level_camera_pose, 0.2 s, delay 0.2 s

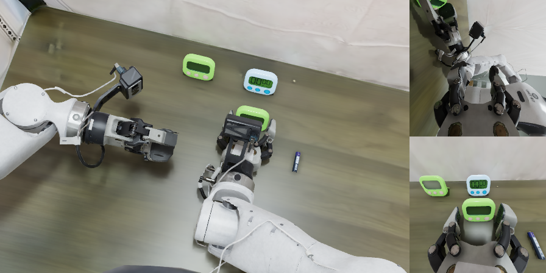R 98 1007 334, 25 24 94, 97 0 -25, 82. L -62 869 242, 97 14 -18, 14 -99 -2, 49. Camera 1044, 0 96 28, 100 0 0
R524752333525524594597500475082 L485717311597514482514401498049

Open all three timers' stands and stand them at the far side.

R524751331525524594597500475083 L485717311597514482514401498048
